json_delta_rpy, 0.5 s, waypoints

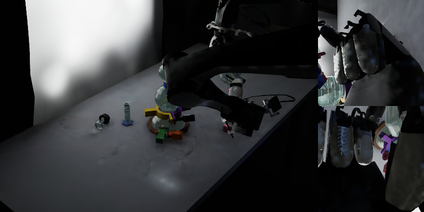R 315 -80 169, -49 74 -47, -42 28 87, 15, tips 44 94 67, 45 52 72, 27 74 5, 40 74 -9, 51 73 -27. L 293 -55 149, 83 -35 43, 30 -37 -88, 30, tips 36 -101 69, 35 -45 71, 12 -75 5, 24 -76 -10, 38 -77 -26. Camera -248 942 737, 56 -66 -51, -76 -65 0

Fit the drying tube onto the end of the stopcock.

{"right": {"rotation": {"roll": 0.0, "pitch": -0.2, "yaw": -0.1}, "grip": 0.00, "thumb": {"thumb_x": 0.1, "thumb_y": 0.0, "thumb_z": 0.0}, "ring": {"ring_x": -0.1, "ring_y": 0.0, "ring_z": -0.1}}, "left": {"position": {"x": 4.1, "y": -1.7, "z": 2.0}, "rotation": {"roll": 0.1, "pitch": 0.0, "yaw": 0.0}, "grip": 0.00, "thumb": {"thumb_x": 0.7, "thumb_y": 7.4, "thumb_z": -2.1}, "index": {"index_x": -0.3, "index_y": -6.0, "index_z": -2.2}, "little": {"little_x": -0.1, "little_y": 0.0, "little_z": -0.1}}}
